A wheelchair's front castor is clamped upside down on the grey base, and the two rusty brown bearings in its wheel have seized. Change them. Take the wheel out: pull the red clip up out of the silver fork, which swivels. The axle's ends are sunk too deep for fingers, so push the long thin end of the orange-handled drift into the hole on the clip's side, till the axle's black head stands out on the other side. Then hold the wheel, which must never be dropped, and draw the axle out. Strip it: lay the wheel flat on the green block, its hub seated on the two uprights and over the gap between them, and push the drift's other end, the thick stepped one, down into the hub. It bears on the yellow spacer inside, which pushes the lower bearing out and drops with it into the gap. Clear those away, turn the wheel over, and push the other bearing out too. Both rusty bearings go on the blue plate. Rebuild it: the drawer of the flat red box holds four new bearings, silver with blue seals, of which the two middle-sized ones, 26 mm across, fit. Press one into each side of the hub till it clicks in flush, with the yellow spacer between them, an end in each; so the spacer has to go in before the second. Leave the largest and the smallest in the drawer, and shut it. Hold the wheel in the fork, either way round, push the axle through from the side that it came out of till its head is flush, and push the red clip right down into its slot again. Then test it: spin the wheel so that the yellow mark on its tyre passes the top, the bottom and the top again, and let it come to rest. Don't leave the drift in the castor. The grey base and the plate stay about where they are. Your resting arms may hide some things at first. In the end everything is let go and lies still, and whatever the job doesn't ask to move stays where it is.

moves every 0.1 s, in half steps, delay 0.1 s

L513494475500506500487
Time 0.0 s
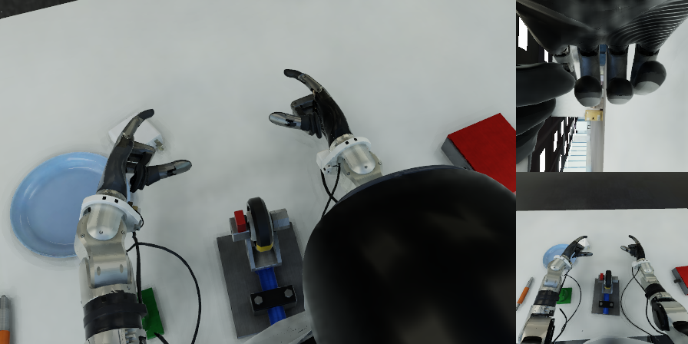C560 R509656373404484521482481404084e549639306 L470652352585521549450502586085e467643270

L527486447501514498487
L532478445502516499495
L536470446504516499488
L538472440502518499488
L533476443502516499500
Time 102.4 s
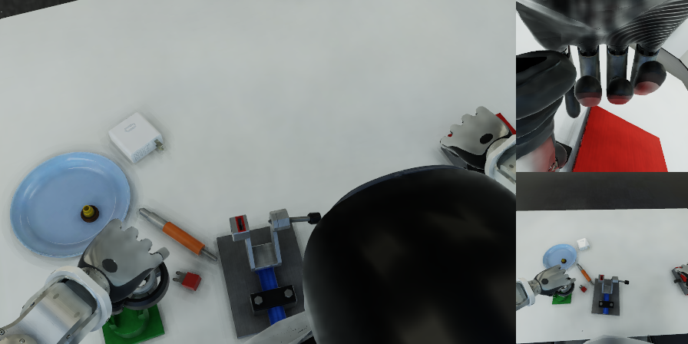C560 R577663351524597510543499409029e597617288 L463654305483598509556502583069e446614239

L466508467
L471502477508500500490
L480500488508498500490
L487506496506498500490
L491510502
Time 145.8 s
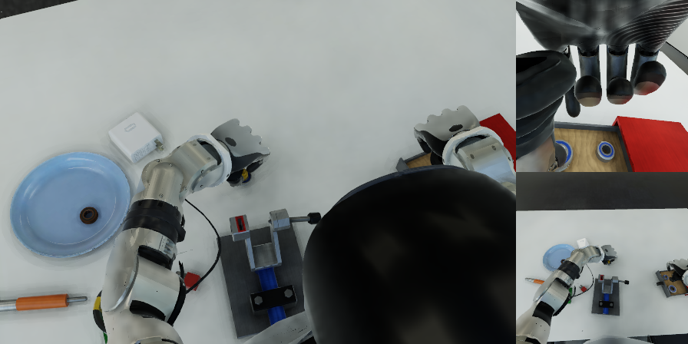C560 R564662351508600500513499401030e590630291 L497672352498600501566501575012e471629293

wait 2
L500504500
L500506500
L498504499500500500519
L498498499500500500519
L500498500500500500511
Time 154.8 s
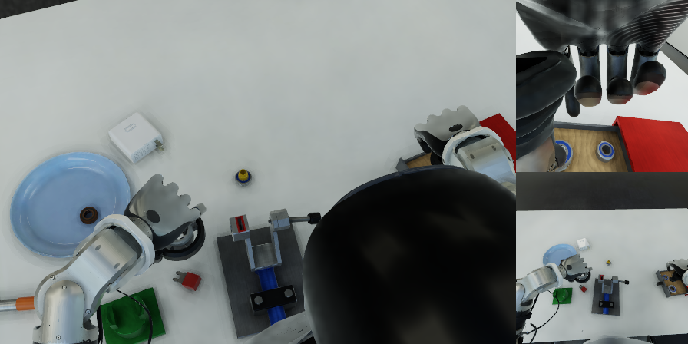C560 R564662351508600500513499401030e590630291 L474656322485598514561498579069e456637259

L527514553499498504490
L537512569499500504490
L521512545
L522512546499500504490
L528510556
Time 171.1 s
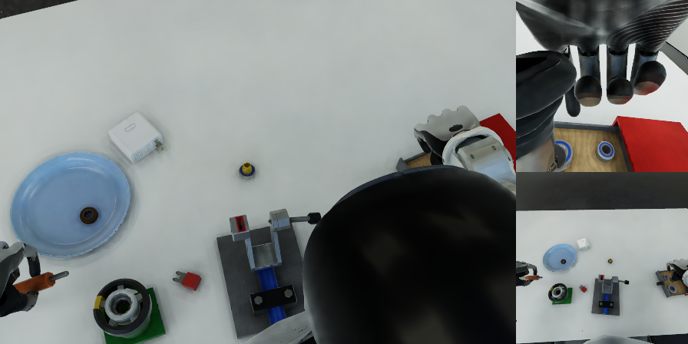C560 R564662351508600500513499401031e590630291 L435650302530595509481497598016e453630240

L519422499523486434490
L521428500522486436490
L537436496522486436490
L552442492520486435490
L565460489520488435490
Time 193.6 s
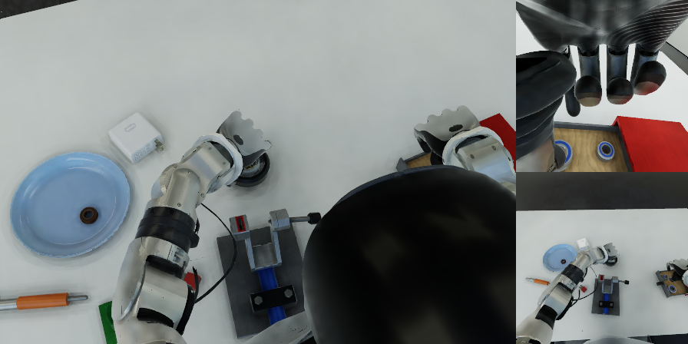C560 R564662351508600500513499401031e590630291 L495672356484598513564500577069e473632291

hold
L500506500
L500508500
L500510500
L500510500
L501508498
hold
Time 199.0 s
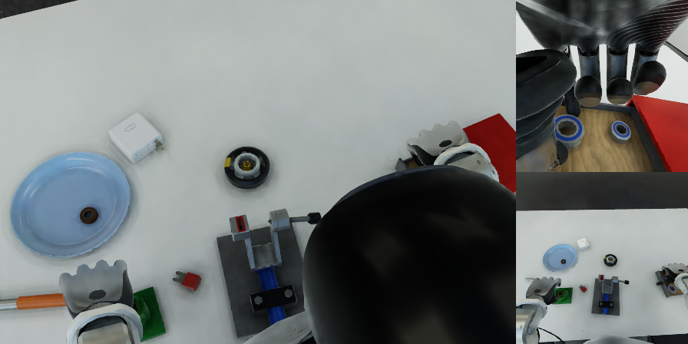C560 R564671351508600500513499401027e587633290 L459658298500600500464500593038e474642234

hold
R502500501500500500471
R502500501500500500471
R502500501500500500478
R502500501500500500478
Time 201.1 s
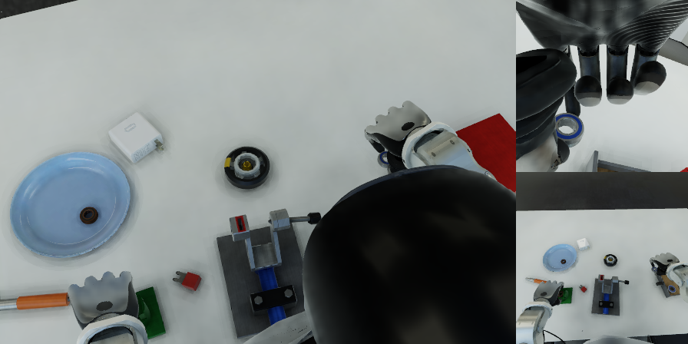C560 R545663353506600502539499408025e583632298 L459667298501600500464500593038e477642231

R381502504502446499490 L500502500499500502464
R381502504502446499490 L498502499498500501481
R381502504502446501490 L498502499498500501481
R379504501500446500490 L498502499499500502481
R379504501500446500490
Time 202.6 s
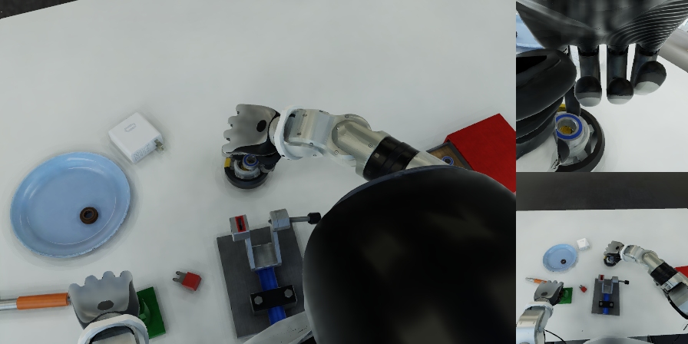C560 R498667355503600506590500457025e553627316 L459667298499600501464499593023e478642232

R489490501
R494492500
R496496501
R498496501
hold
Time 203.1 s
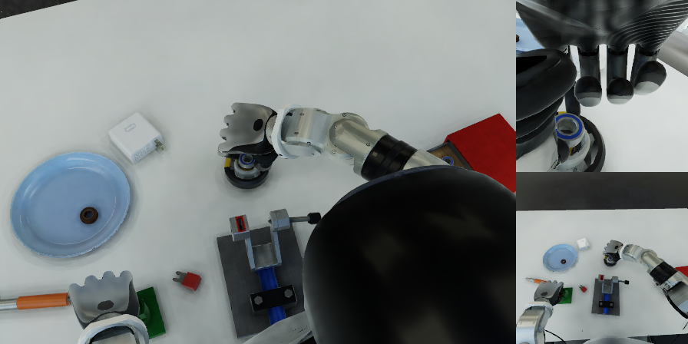C560 R497666355502600507591501458025e553627317 L459667298499600501464499593023e478642231

hold
hold
R501504502 L500500500498500499514
R501508504502500501490 L500500500498500499512
R501512502 L501502498498500499508
R501512502 L499500502
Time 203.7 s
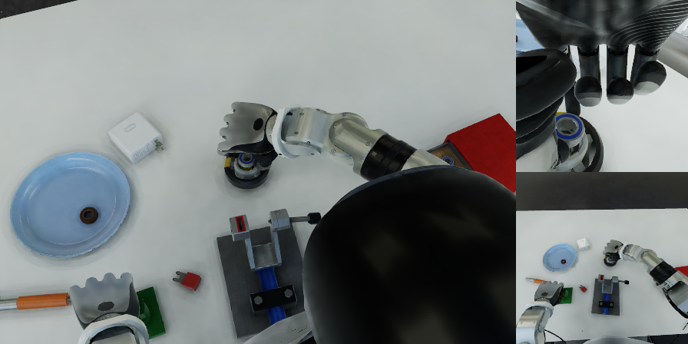C560 R497667355501600508591502458025e552627317 L459668298500600499464501593027e478642232

R502512501
R502514501
R501508498 L499500502500500500471
R501506498 L500500500500500500471
R502504499 L500500500502500501479
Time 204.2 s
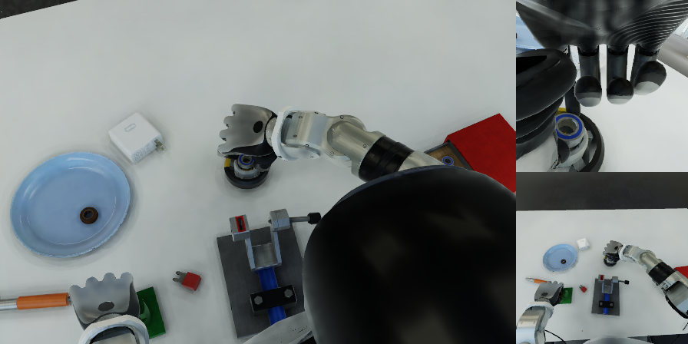C560 R497668356501600508591503458025e552627317 L459668298500600499464500593025e478642231

R502504499 L500498500502500501479
R502504499 L499498502500500500479
R502504499
R502504499
R502504499
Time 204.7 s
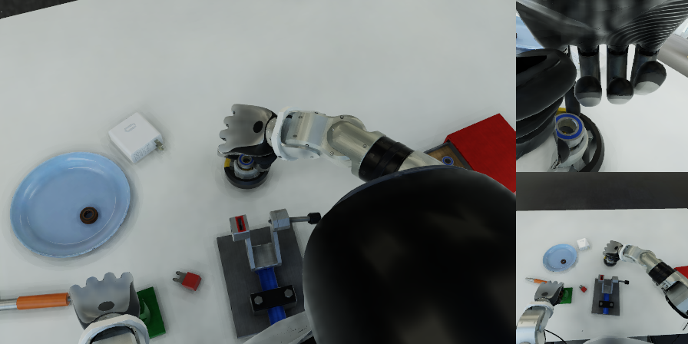C560 R497668356501600508591503458025e552627317 L459668298500600499464500593025e477642232

R502504499
R502504499
R502504499
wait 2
R502502499 L500478500
R502500499 L500454500
L481454522504504499490
L465468542502506499490
R502500499500502500505 L452492553501506498490
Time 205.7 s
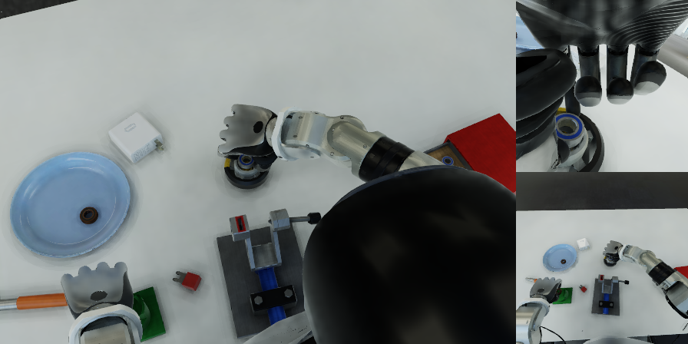C560 R497668356501600509591503458025e552627317 L457661300498600500466499594025e473642235

L448510554497506497490
L444518553497506497490
L462514533
R500498500500500500514 L463512535499504498490
R500498500500500500510 L455510548501506498490
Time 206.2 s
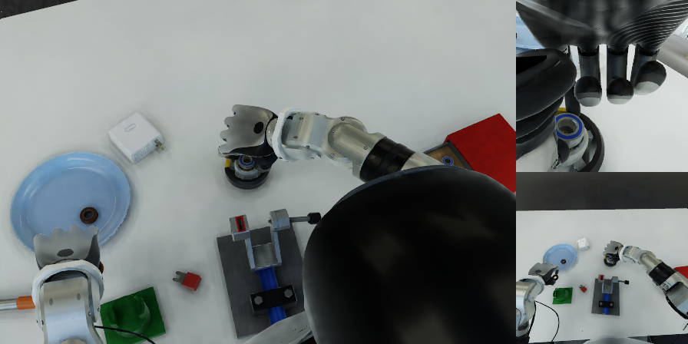C560 R497668355501600509591503458025e552627316 L447662311499600499471501596025e463641246

L444510559502508499490
L465512536
L463512535499504498490
L455508550501506498490
L446508560501508498490
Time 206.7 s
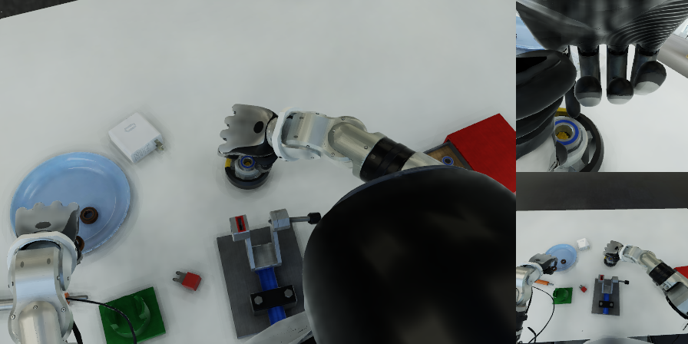C560 R497668356501600509591503458028e552627316 L438664322499600499475500597025e457638255

L463510537
R498492499496500499500 L469514531501504498490
R496488499494500498500 L468510533502504499490
R494484500492500500500 L465508536502504499490
R491482502493500502500 L470508527
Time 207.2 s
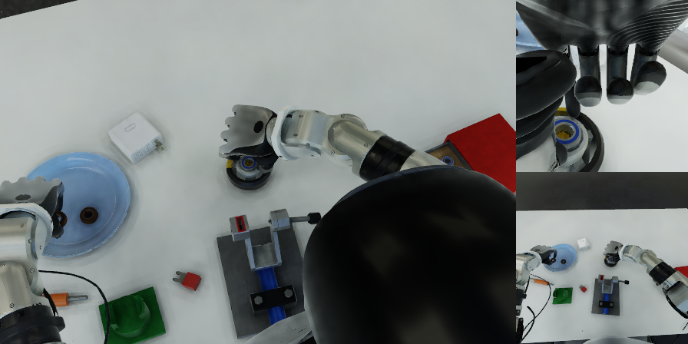C560 R498668355504600506591499458028e552627317 L430666331500600500480500598025e453633266

R489482503497500503492 L481514515
R489484503501500504492 L488516507
R488484505 L492510506
R488484505502500507489 L497506510
R488484505502500507489 L499504512
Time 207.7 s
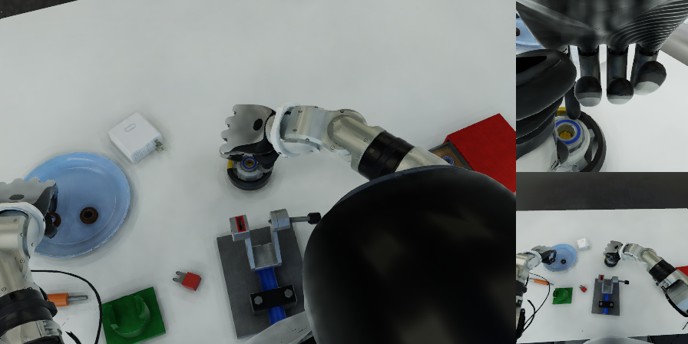C560 R498668355505600503591497458022e551626317 L427671332500600498480502598025e452630270

R488484505502500507500 L499504512
R491488504 L499504512
R493492502 L499504510
R495494503 L499498510
R498496501 L499492512
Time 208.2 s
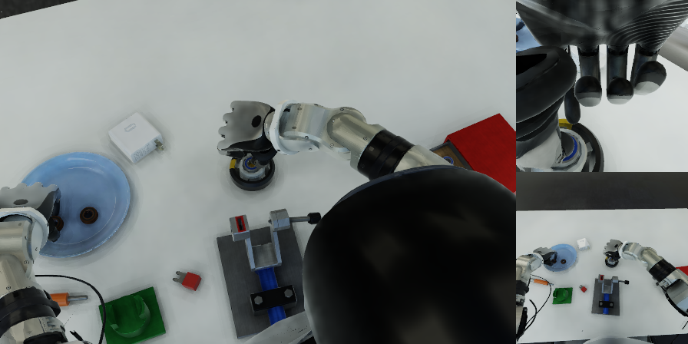C560 R497666355503600504591499458013e551626317 L427674332500600498480502598025e453630271

L501490511
L501490511
L501490511
L499490510
L500492508
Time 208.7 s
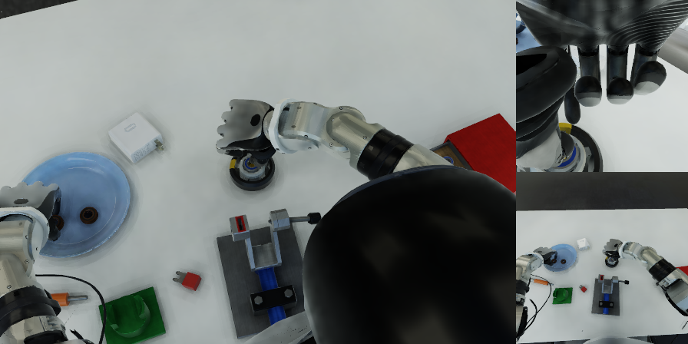C560 R496666355502600504591500458013e551625317 L427674333500600499481501598025e453630272

L498494506
L499496504
hold
hold
hold
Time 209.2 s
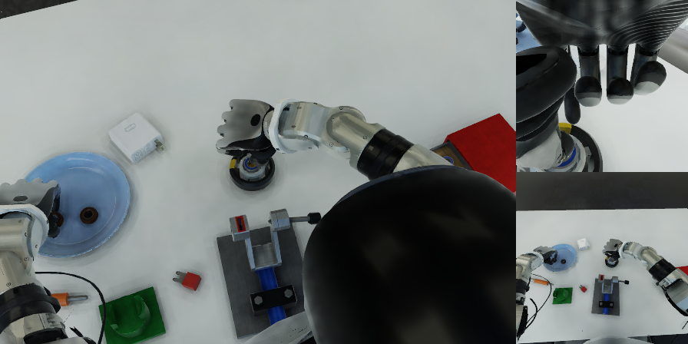C560 R496666355502600504591500458013e551625317 L427673334500600500480500598025e453630272

L500498500500502500506
L500496500
L500496500499500502514
L496494499499500502513
L496494499499500502506
hold
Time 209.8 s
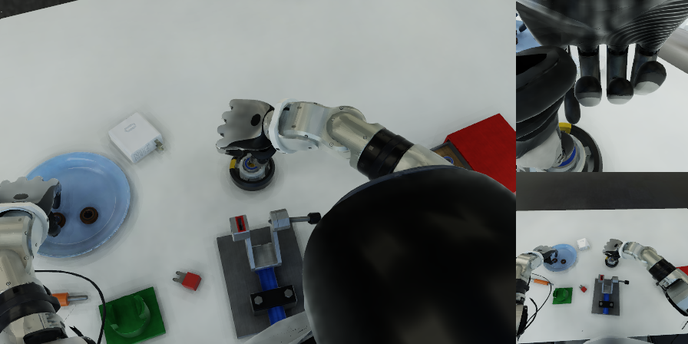C560 R496666355502600504591500458013e551625317 L427673334500600500481500598030e453630272

hold
hold
R500502500 L498492499
R500504500 L498486499
R500506500 L500482500
R501506498 L500482500
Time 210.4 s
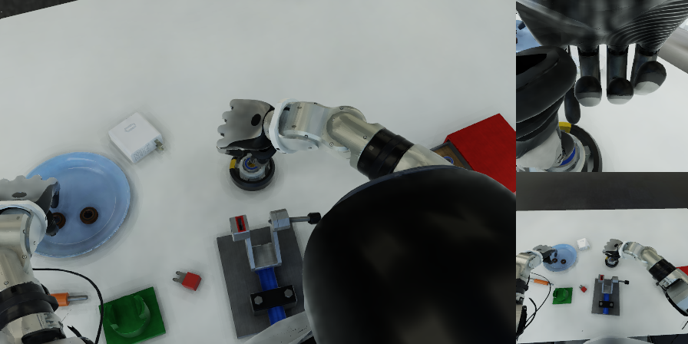C560 R497666355502600504591500458013e551625317 L427671334499600499482501598030e452630272

R501506498 L501484498
R501506498 L499484498
R500506500 L499486498
R500508500 L498484499
R501510498 L499484498
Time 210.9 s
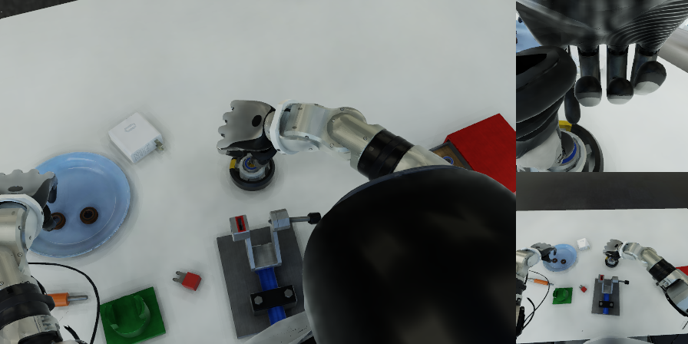C560 R497666355501600504591500458013e551626317 L427668334499600499482501598030e452629271

R501508498 L499484498
R501508498 L498482499
R501508498 L499484498
R501508498 L499482498
R500508500 L498484499
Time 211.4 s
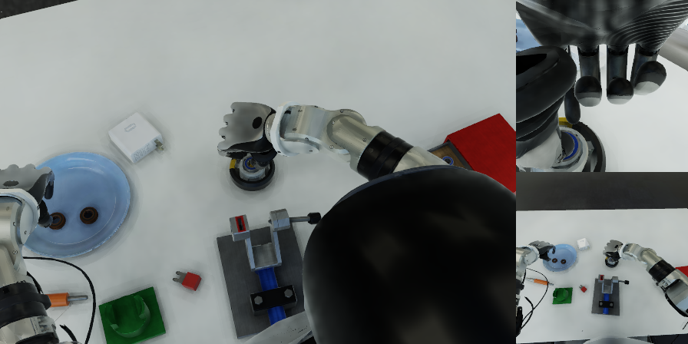C560 R497667355501600504591500458013e551626317 L427664334499600499482501598030e451629271

R500512500 L498490499
R501516498 L498496499
R501512498 L498496499
R502510499 L498496499
R502508499 L498496499
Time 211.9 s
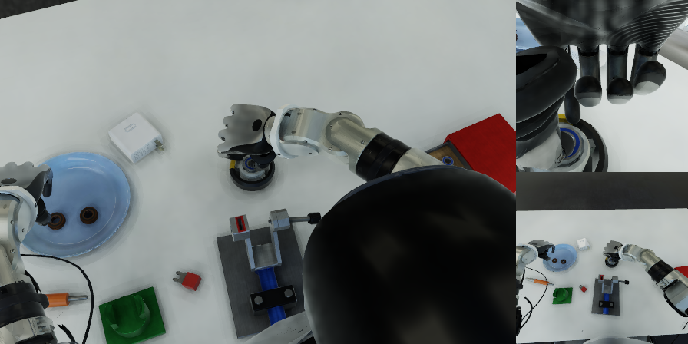C560 R496669355501600504591501458013e550626317 L427663334499600499482501598030e451629270

R502508499
R502506499
R502506499
R502506499
R502504499
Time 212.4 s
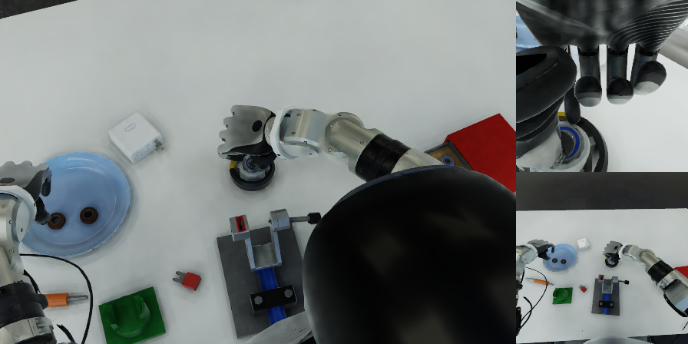C560 R497669355501600504591501458013e550626317 L427662334499600499482500598030e451628270

R502504499
R502488499
R502474499
R502468501509500496513
R498468501518500497513
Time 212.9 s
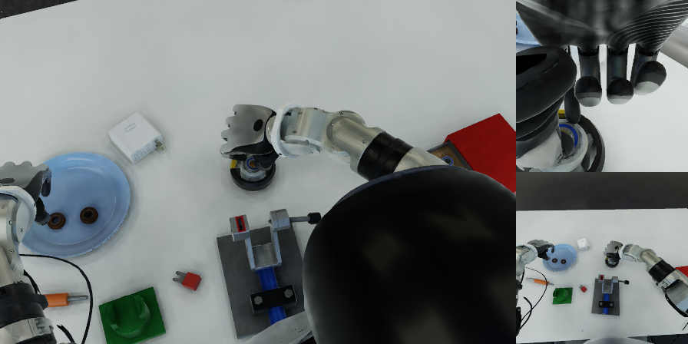C560 R498668355505600505591498458014e551626317 L427663334499600499482501598030e451628270

R496476505518500497527
R498484506513500497523
R498490506506500500532
R498490506506500500524
R502492509509500498529
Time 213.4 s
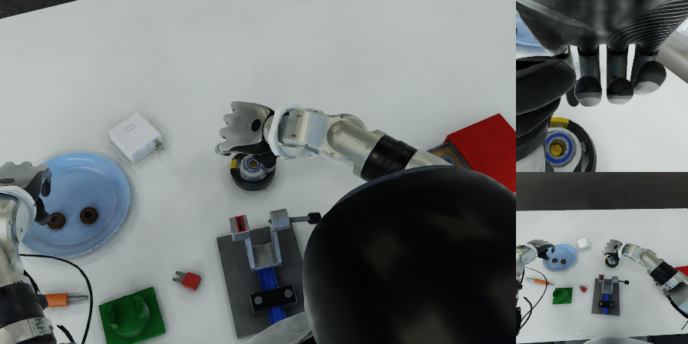C560 R498665355508599513591499458056e553627317 L427663334499600499482501598030e451628270

R501492511513500497521
R500492508511500499510
R499492504
R499492504
R499492504
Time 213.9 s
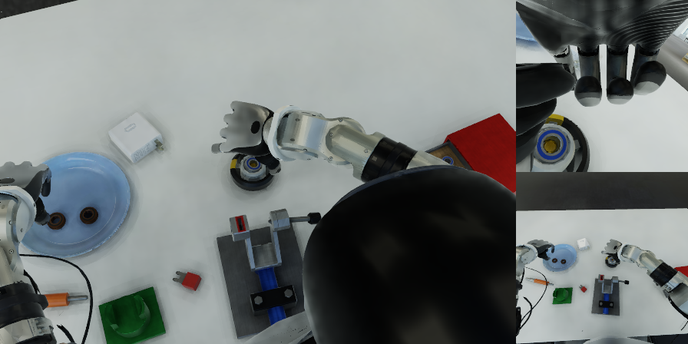C560 R498665356510598518591499458080e553627317 L427663334499600499482501598030e451628270

R499492504
R499492504
R497492503
R497494503
R499496502
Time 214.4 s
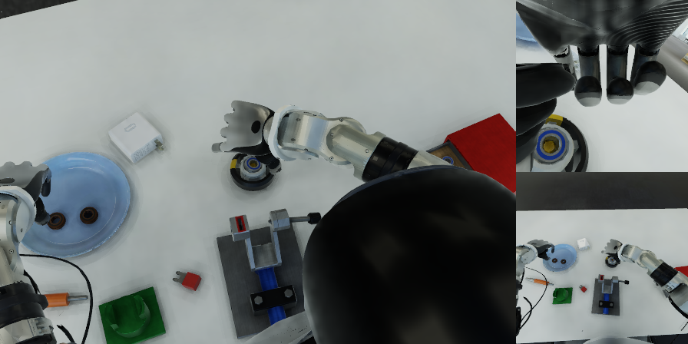C560 R499665356510598518591499458080e554627317 L427663334499600499482501598030e451628270

R498496501
hold
hold
hold
R501500498494498498484
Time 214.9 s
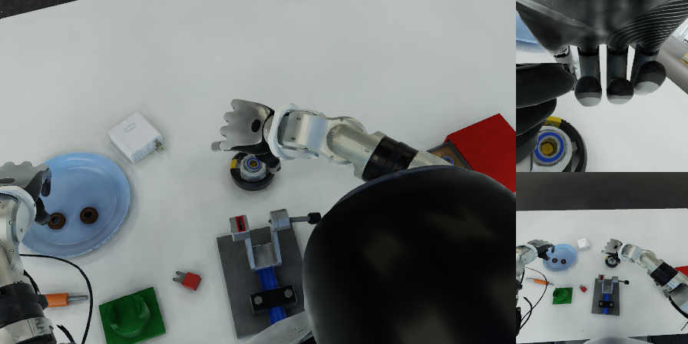C560 R498664357509598519591500458080e553627317 L427663334499600499482501598030e451628270

R499500496488496497484
R500502492485494496475
R499504487482492497482
R501504488480492497476
R499504487480494497483
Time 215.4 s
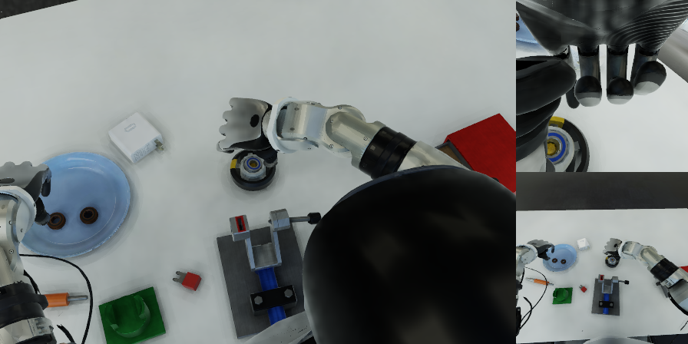C560 R498664356511599512592494461044e552624318 L427663334499600499482501598030e451628270

R501504488482494497476
R501506488483494495482
R500510492487494496494
R500516492492496500500
R504514495
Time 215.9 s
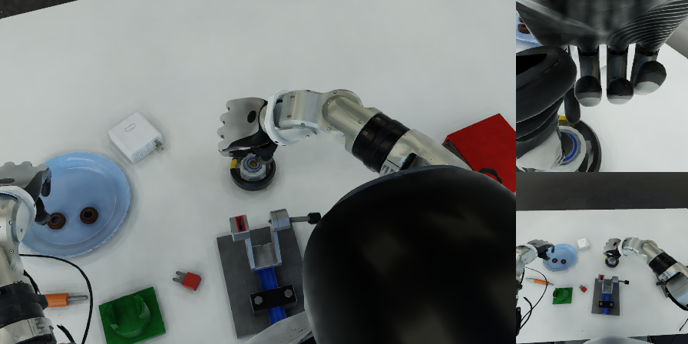C560 R498665355513599502593488466013e549622319 L427663334499600499482501598030e451628270

R502508494
R503508497
R503506497
R504508495
R504506495
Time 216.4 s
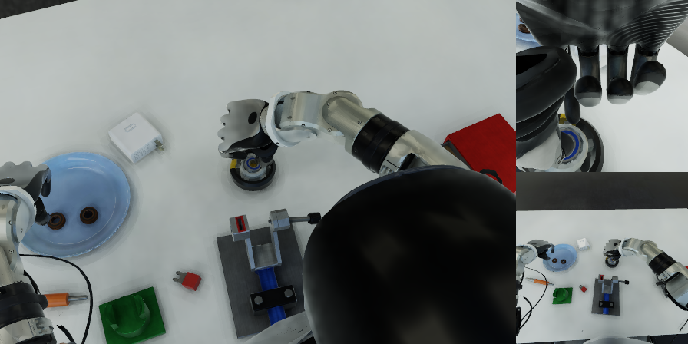C560 R498665355513599501593489466013e548622319 L427663334499600499482501598030e451628270

R501504496
hold
hold
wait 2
R502506499
R503510497
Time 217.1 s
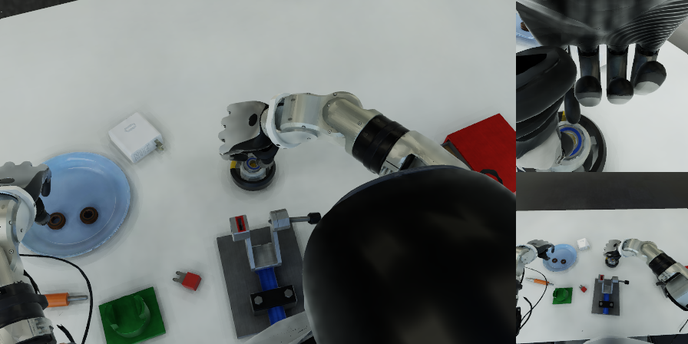C560 R498666354513599501593488467013e549622319 L427663334499600499482501598030e451628270

R502512499
R502512501
R501514502
R501514502
R501510502
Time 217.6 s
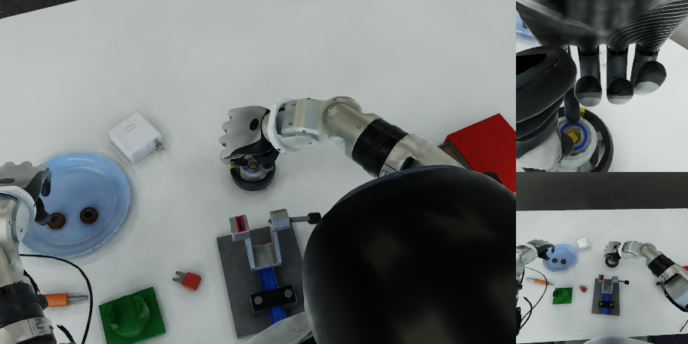C560 R498668353512599500594488467013e548623319 L427663334499600499482501598030e451628270

R501506502
R501504502
R501502502
R504502501
R504504501
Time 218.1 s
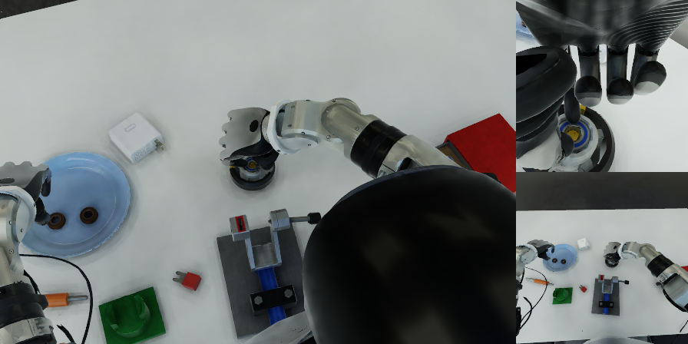C560 R498669354512599500594489467013e548623319 L427663334499600499482501598030e451628270

hold
R502504501
hold
R504490501
R504476501
